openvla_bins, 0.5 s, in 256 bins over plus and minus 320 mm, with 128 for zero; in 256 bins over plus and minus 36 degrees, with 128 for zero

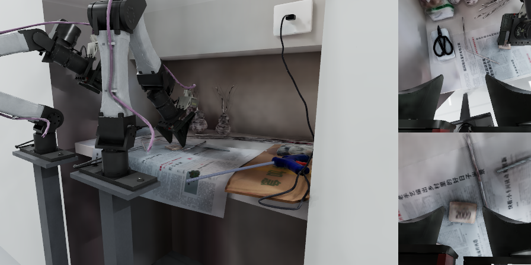R -78 28 993, 45 72 52, 64 14 -75, 75. L -339 -150 986, 66 37 65, 65 15 -74, 84. Camera 258, 0 -98 -20

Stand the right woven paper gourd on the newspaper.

136 114 118 156 114 111 221 182 137 149 136 146 117 204
